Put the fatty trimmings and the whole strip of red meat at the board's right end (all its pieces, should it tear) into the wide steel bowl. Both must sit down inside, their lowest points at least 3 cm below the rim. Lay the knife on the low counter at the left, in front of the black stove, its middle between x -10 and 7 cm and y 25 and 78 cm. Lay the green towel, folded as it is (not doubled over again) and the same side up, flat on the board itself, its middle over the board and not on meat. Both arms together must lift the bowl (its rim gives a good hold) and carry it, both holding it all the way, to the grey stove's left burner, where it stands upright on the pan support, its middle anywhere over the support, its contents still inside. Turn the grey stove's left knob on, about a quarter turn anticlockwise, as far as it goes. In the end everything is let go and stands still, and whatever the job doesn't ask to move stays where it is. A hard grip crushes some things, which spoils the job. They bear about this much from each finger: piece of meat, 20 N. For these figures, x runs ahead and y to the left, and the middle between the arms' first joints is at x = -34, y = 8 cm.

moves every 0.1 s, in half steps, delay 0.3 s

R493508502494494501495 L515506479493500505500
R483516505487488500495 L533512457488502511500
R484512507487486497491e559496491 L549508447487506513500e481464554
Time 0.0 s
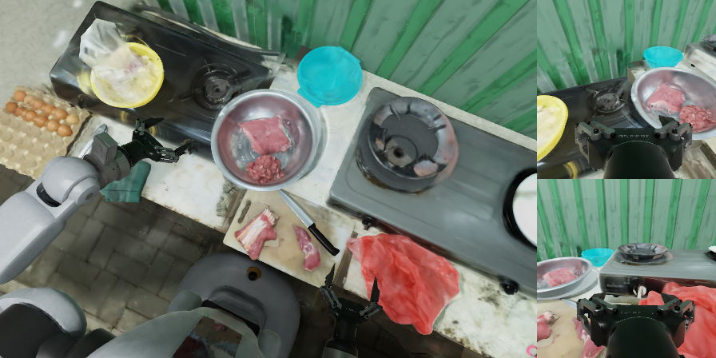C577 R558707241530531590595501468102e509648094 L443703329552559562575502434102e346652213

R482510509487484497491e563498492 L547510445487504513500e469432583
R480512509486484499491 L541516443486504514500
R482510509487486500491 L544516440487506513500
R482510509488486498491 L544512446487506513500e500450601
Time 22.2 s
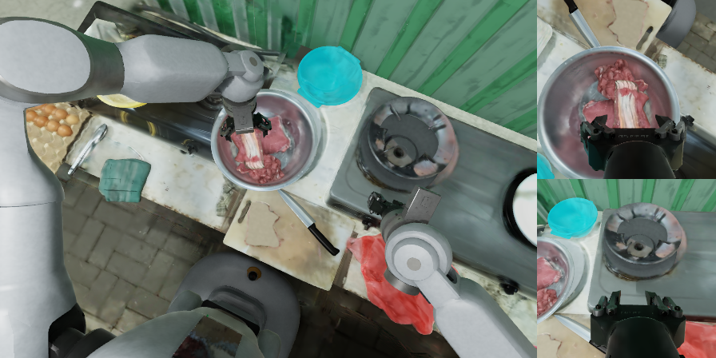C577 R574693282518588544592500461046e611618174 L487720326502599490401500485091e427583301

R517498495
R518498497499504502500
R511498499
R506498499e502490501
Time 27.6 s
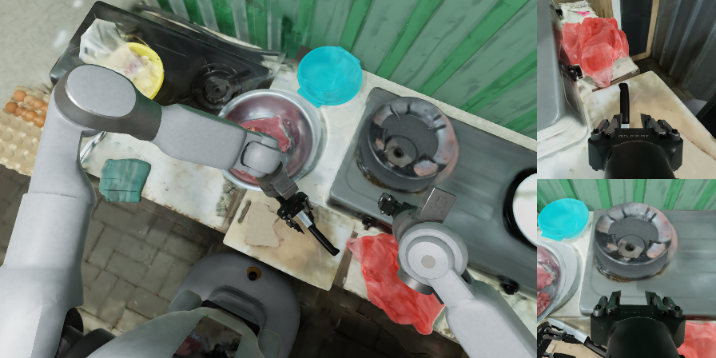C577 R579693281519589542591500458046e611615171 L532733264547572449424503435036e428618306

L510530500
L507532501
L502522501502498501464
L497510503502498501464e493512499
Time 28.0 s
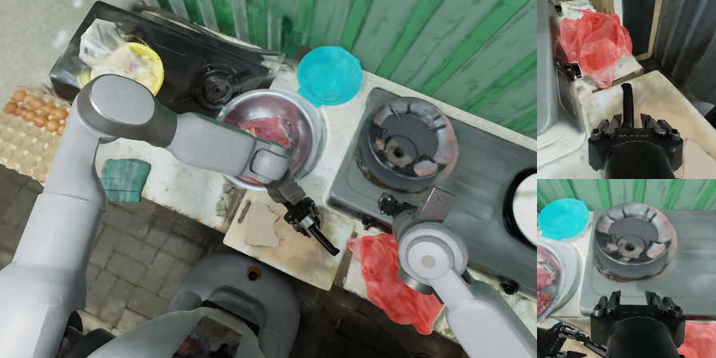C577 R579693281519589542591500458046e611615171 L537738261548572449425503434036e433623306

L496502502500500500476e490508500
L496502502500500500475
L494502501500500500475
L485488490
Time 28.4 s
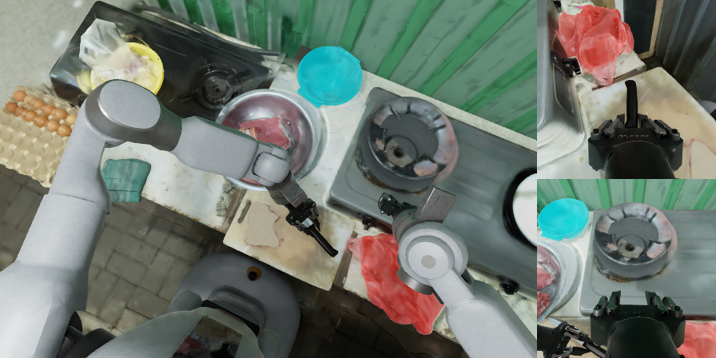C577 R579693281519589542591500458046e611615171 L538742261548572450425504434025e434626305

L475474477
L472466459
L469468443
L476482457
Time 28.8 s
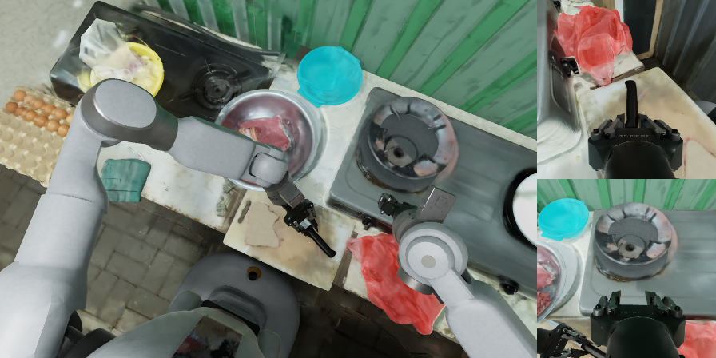C577 R579693281519589542591500458046e611615171 L536741260548572450426503433025e432626305

L480462468500496500490e462490502
L478438477500488500490e441480503
L484412479498486499490
L486408491500482497490
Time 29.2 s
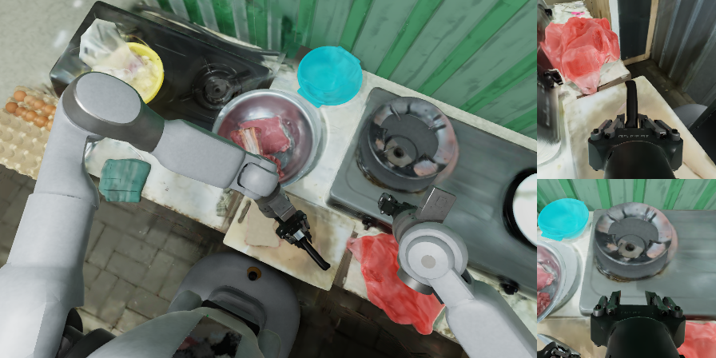C577 R579693281519589542591500458046e611615171 L531736252548572449425503433025e428622306

L496440499500490497490e454486496
L496480492e481504498
L501496496
hold
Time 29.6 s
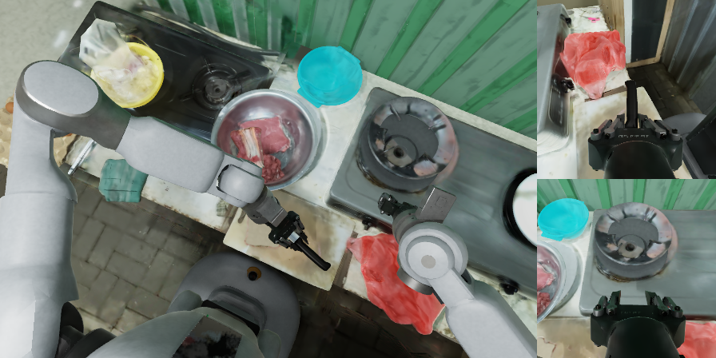C577 R579693281519589542591500458046e611615171 L527721251554572457435503424025e415616306

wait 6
L477496512500496500490
L453494526500492500490
L439492533500490500490
L439490528500492500490
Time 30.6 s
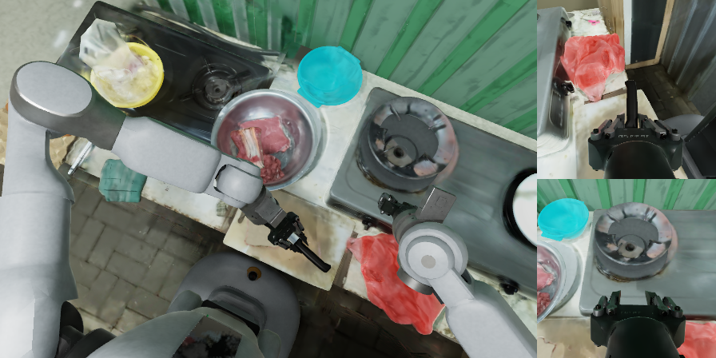C577 R579693281519589542591500458046e611615171 L526719250554572456435503424025e411616305

L440492529500492500490e416500473
L442492530500490500490e416504467
L443494531498490499490
L442496530498492499490
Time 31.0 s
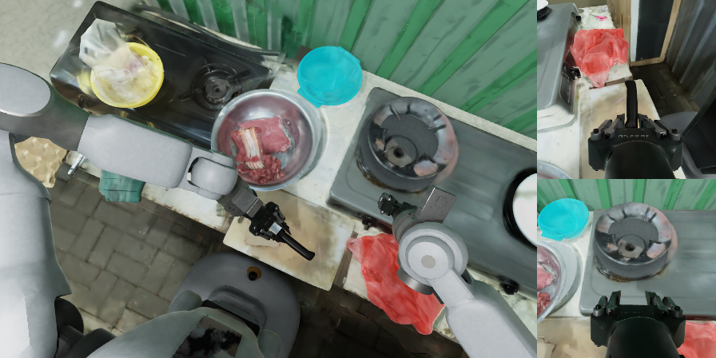C577 R579693281519589542591500458046e611615171 L514718258557572461440503420025e396614302

L442500536500492500490
L445500535
L446502538500496500490
L446506544500492500490e445508460
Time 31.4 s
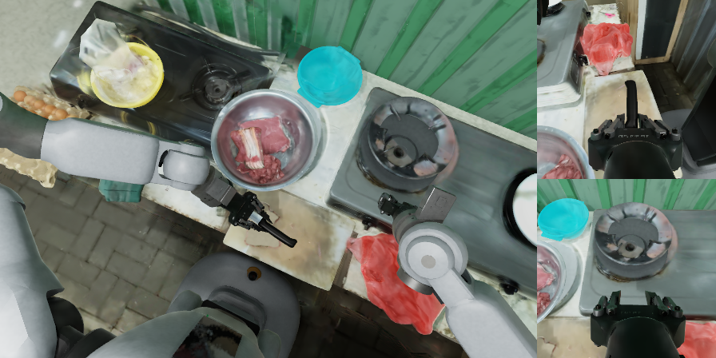C577 R579693281519589542591500458046e611615171 L502717265560572464446503416025e380614295

L446508544500492500490e448512460
L449508544
L448508545500494500490
L446508547500492500490
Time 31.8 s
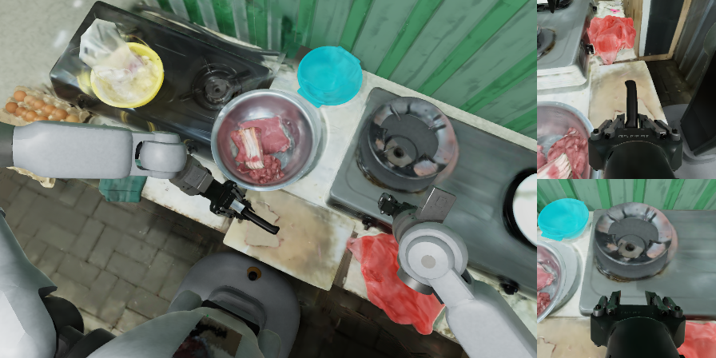C577 R579693281519589542591500458046e611615171 L490718273561572467449503414025e369613287

L445510545
L446510547500494500490
L447510549502494501490
L446508547502494501490
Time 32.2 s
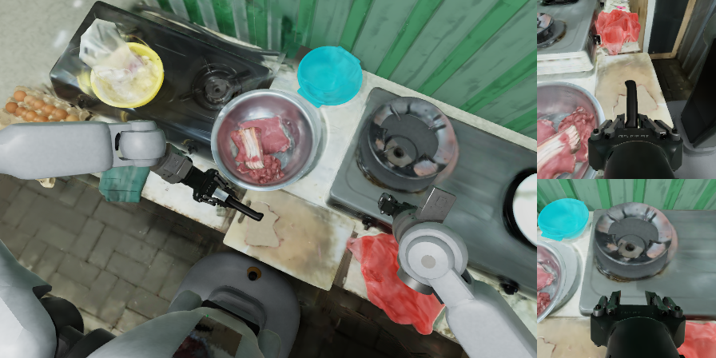C577 R579693281519589542591500458046e611615171 L479719281562572468452503412025e361613280

L446508547500494500490e477510471
L444512547500494500490e479512475
L446518547500492500490
L448522545500492500490
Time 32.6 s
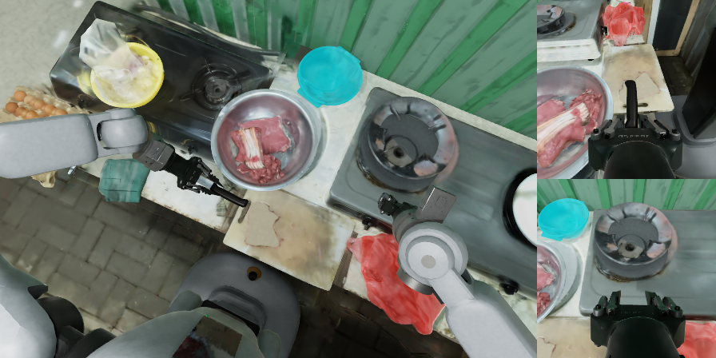C577 R579693281519589542591500458046e611615171 L468721290563572471455503411025e357614275

L453536539
L455548536500494500490
L466560526
L475566521
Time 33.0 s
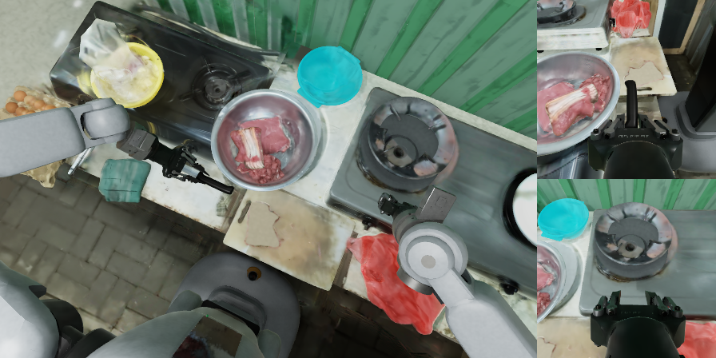C577 R579693281519589542591500458046e611615171 L459723298564572473458503409025e354615272

L486570511
L490572510
L492572504
L495572503e528540523
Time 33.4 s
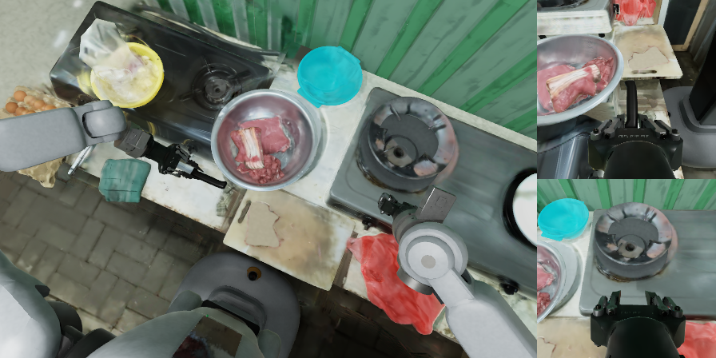C577 R579693281519589542591500458046e611615171 L452736304565571475460504408025e358618276

L496574502e528546520
L499572504
L498570506
L496570507
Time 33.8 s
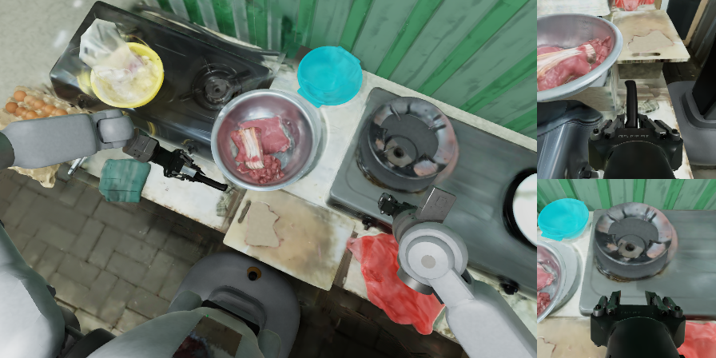C577 R579693281519589542591500458046e611615171 L451751304565572475460503408025e364624282

L495568503
L495562503
L495546503e515540497
L495536503e506534492
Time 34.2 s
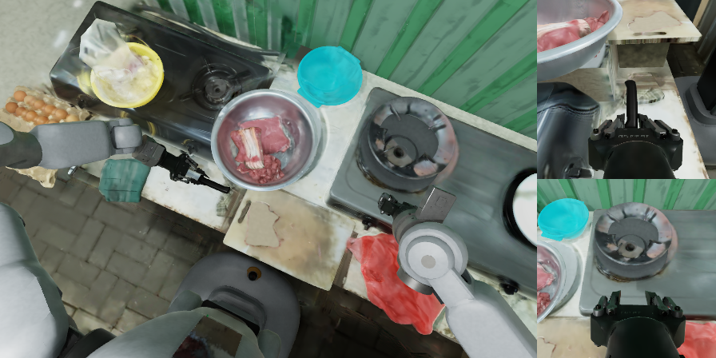C577 R579693281519589542591500458046e611615171 L452764305565571475461504408025e371632286

L499518504500500500517
L502506501500500500517
L500502500500500500515
L501502498500500500505
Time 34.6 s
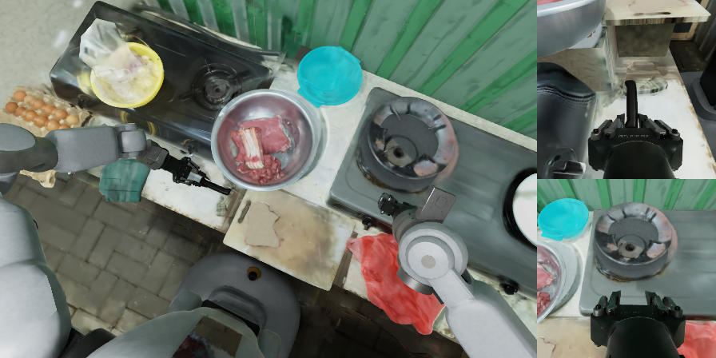C577 R579693281519589542591500458046e611615171 L451773305565572475461503408025e375639287

hold
hold
hold
hold
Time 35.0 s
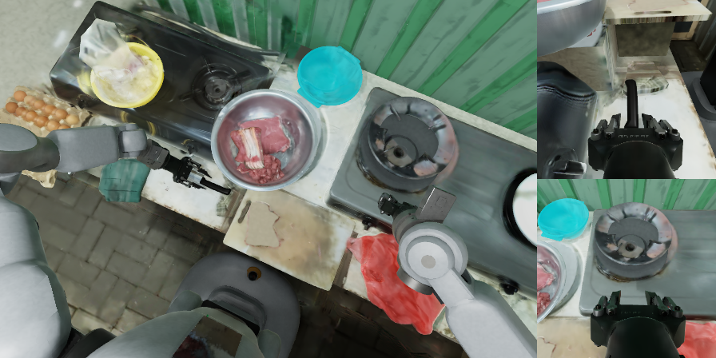C577 R579693281519589542591500458046e611615171 L451773305565572475461503408041e374639286

L495476496
L488450496
L487430497
L492428494
L499454494
L504484498e488498490
L501498498e495504493
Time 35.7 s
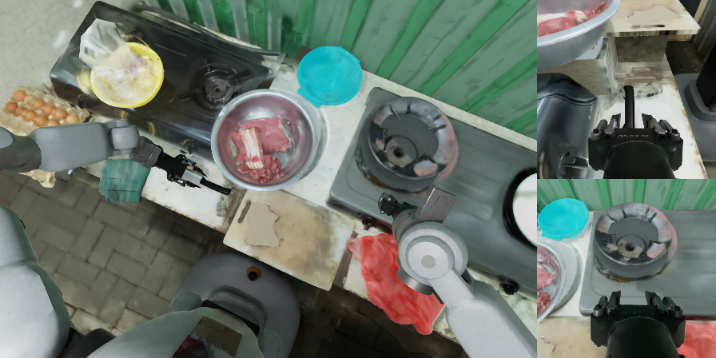C577 R579693281519589542591500458046e611615171 L448764305565572475461503408041e369633284

hold
hold
hold
hold
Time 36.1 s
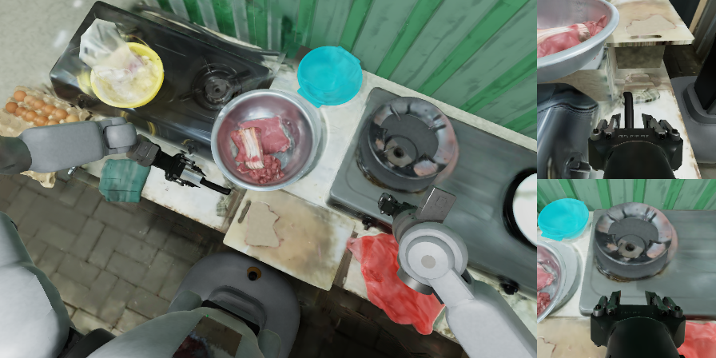C577 R579693281519589542591500458046e611615171 L449760304565571475460504408041e366631282

hold
hold
hold
L475498493512494504540
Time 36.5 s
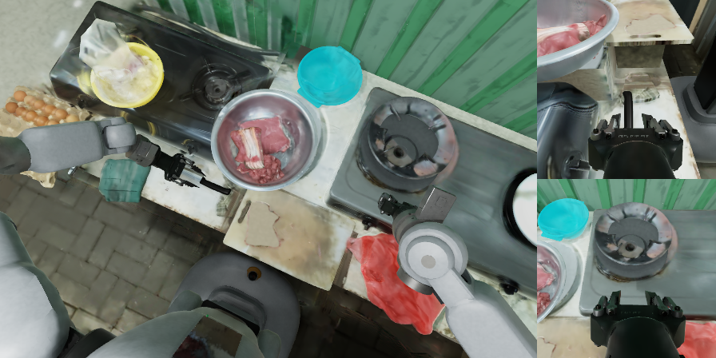C577 R579693281519589542591500458046e611615171 L448760304565572475460503408041e365630281

L447496485522488508540
L437492467524488509540
L446492461525488507522
L446492461523488506511
L442496460522488508500
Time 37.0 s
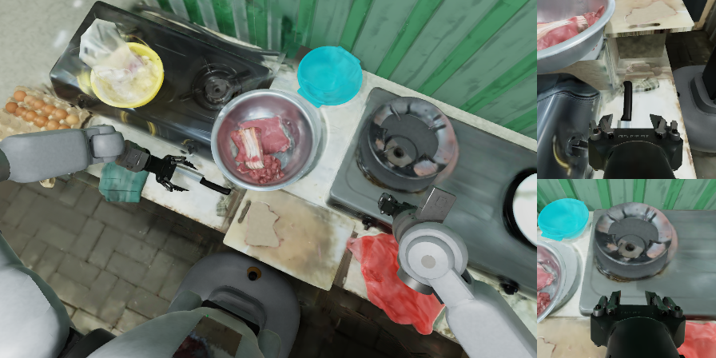C577 R579693281519589542591500458046e611615171 L439760305562577488466513407077e358625275

L444496464522486508500
L442494463522486508500
L441494465525488507500
L441496465525488507500
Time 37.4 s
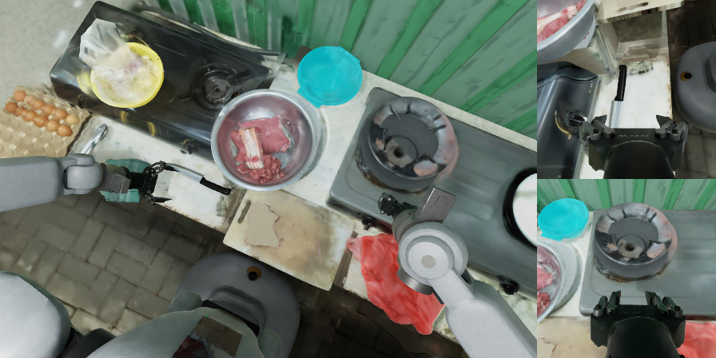C577 R579693281519589542591500458046e611615171 L428759301558581507473528408093e349618264

L439498463524486509500
L437498467524486509500
L437498467524486509500
L436500468524486509500
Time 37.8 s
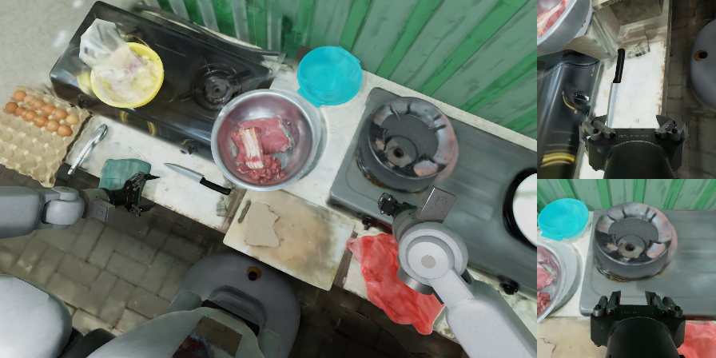C577 R579693281519589542591500458046e611615171 L412757296550580532481547414093e345611256

L437504469525486510500
L436508474528486510500
L438514478525488510500
L437520482522488511500
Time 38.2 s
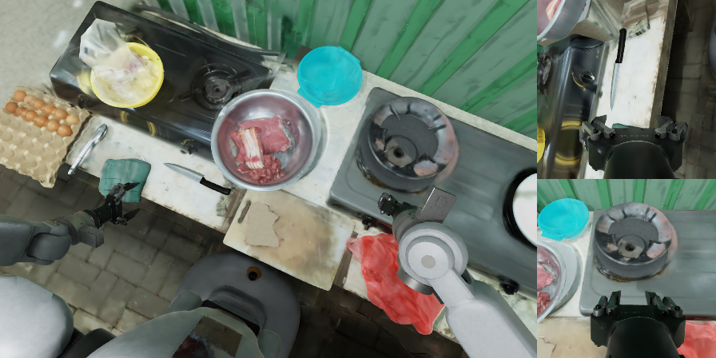C577 R579693281519589542591500458046e611615171 L398756292540574554487562423093e345611257

L441528496519490508500
L442538502515494507500e516568508
L446544515515494507500e514568496
L449546525515492507500
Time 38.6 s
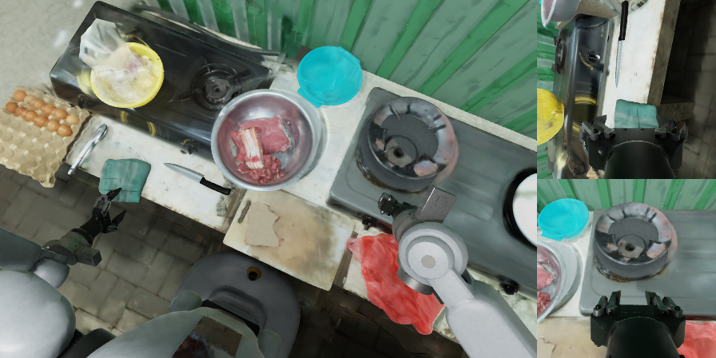C577 R579693281519589542591500458046e611615171 L385758290528564571490576435093e350623265

L479528519510496503500
L482526516509498502500
L479530519510496503500
L484532520510496503500
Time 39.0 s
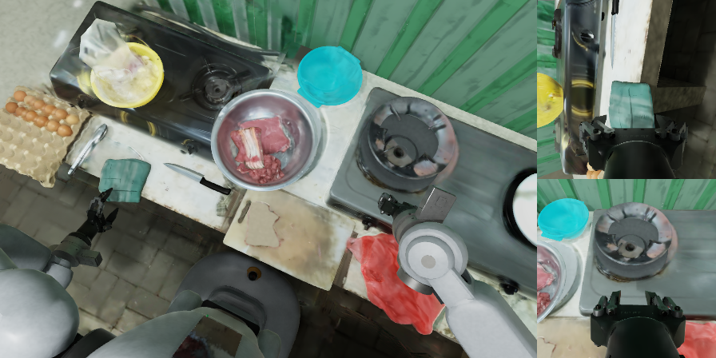C577 R579693281519589542591500458046e611615171 L375766293521558579490581443093e354637266

L490518512506498502500e498522483
L498514512e491508482
L496514515
L501514514
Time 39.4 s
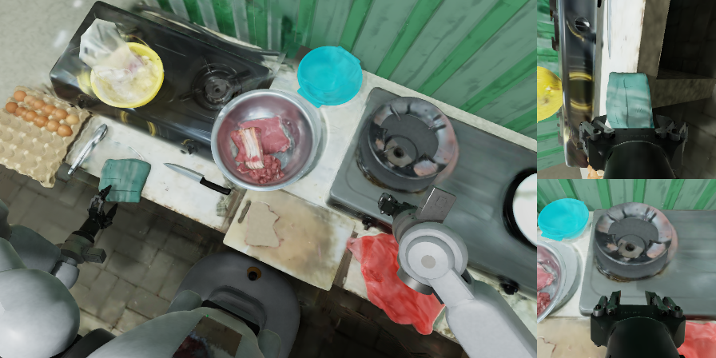C577 R579693281519589542591500458046e611615171 L371771297518553583490585448093e357645266

L504516508
L504514508
L504512508
L505512509e494506488
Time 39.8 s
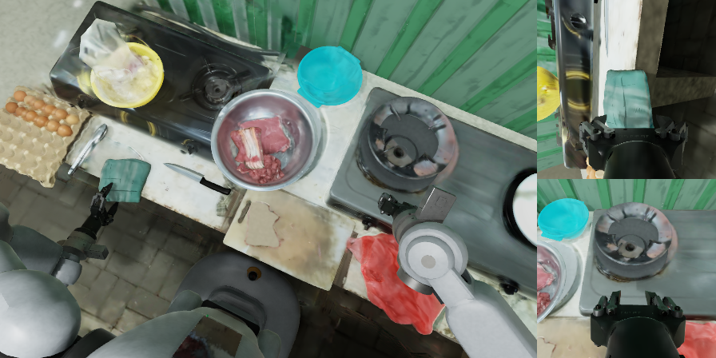C577 R579693281519589542591500458046e611615171 L371774300517553583489585448093e357647264

L505512509e493504487
L499506504
hold
L503502497
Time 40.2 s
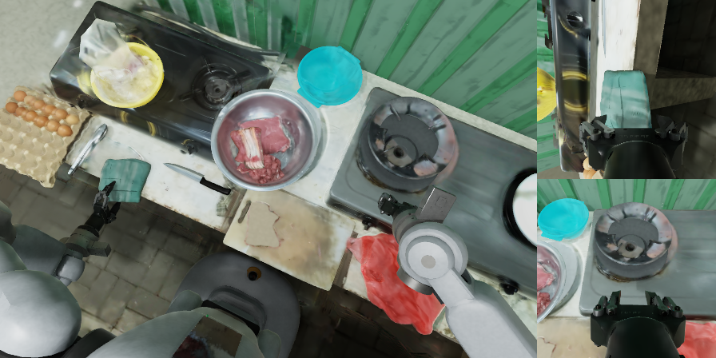C577 R579693281519589542591500458046e611615171 L371777302518553583489585448093e357648263

L504502495
L503502497
hold
hold
hold
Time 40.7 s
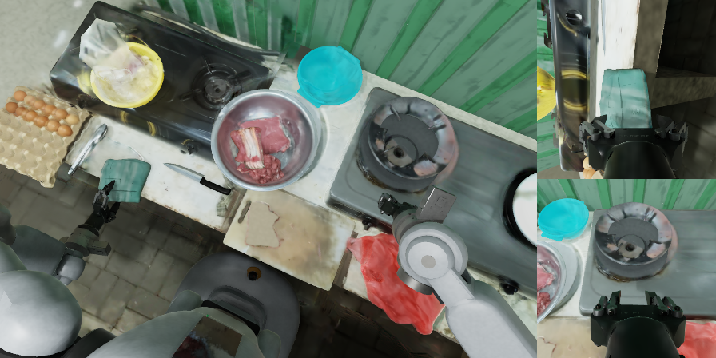C577 R579693281519589542591500458046e611615171 L371777302517553583489585448093e356648262

hold
L503500497
L505502497
L507508495
L505512497
L501512498
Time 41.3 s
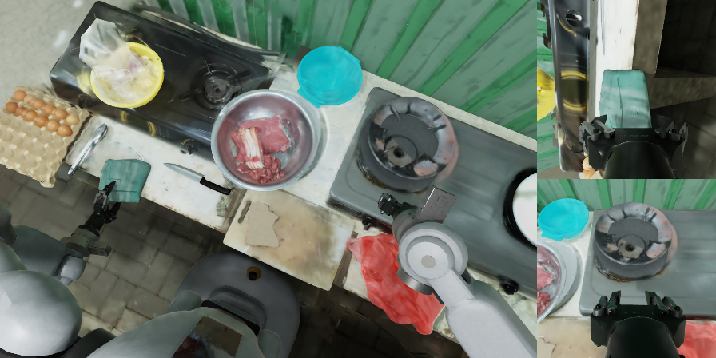C577 R579693281519589542591500458046e611615171 L371777302517553583489585448093e357649262

L500508500
L498510499e496508486
L498514499e495510483
L496514499
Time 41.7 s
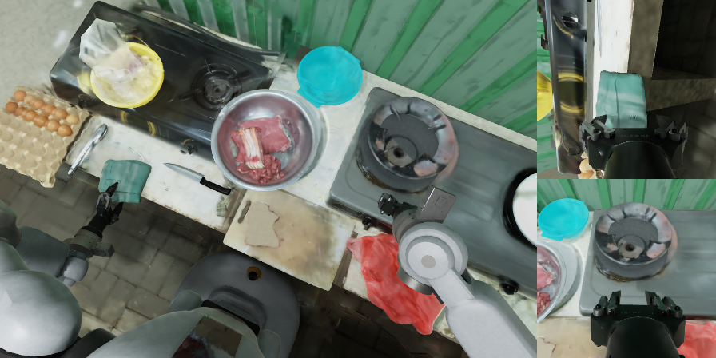C577 R579693281519589542591500458046e611615171 L373779301518553583489585448093e357651262

L500500500
L500500500
hold
hold
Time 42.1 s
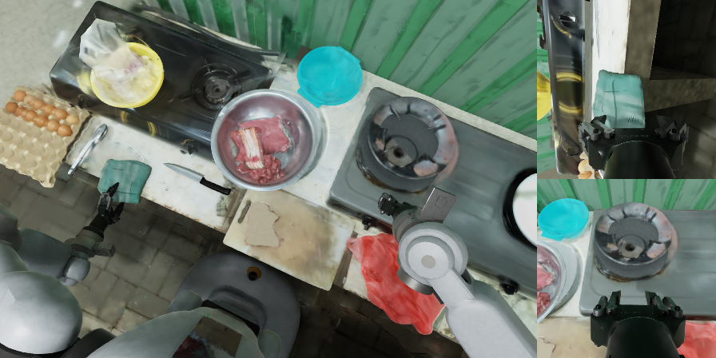C577 R579693281519589542591500458046e611615171 L373781301518552583489585449095e357653260

L498504499
L498508496
L501506506501508498500
L503504515500514500500
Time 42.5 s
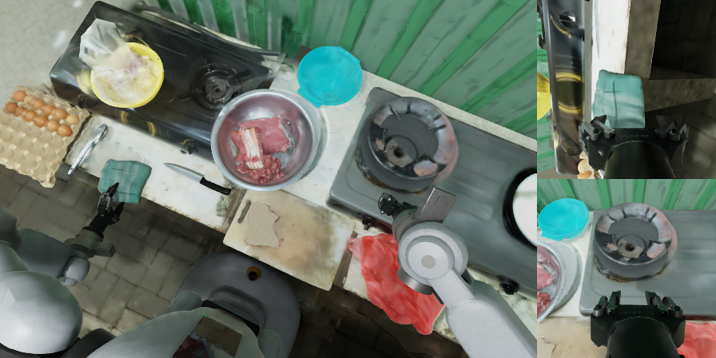C577 R579693281519589542591500458046e611615171 L373781301518553583489585449095e357652260

L499504523499516502500
L501502527500516500500
L497478516502510501500e484474497
L495456506e473452498
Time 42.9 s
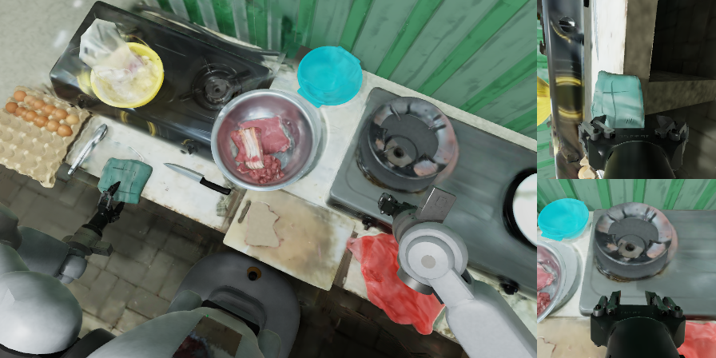C577 R579693281519589542591500458046e611615171 L374782303524552582486585450095e357652260

L494468501
L501490498
hold
hold
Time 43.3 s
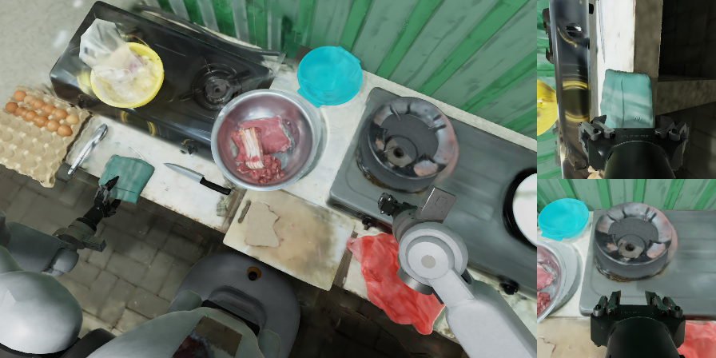C577 R579693281519589542591500458046e611615171 L373777306528552581482586452095e355648260

hold
hold
hold
hold
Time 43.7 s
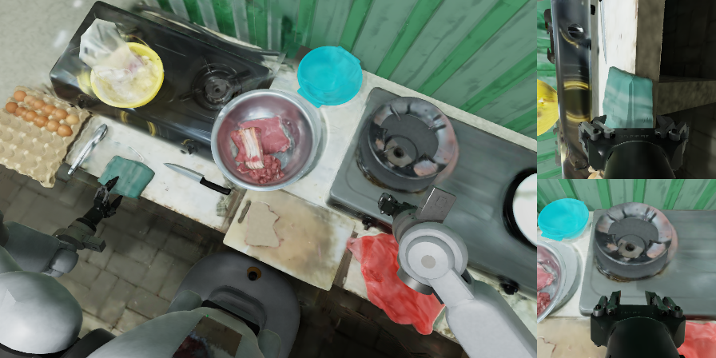C577 R579693281519589542591500458046e611615171 L374776306528552581483586451095e354647260

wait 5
L501506496493500502507
L502512494486500504507
L502512494486500504505
L504508493490500502500
L504508488486500504500
L504510488479500506500
L505504494486500504500
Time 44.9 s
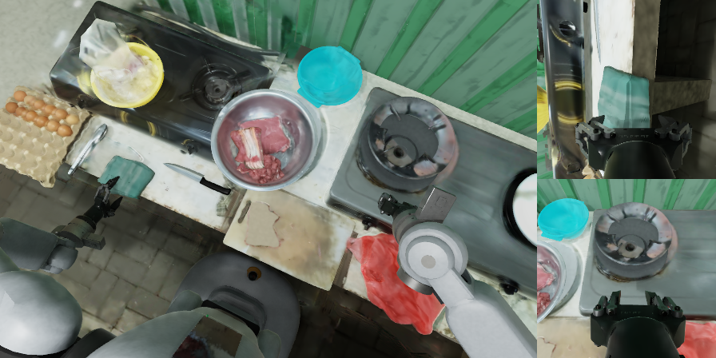C577 R579693281519589542591500458046e611615171 L373778305527558577481581445101e353643261

L505506497
L505514494
L504518495
L502518494
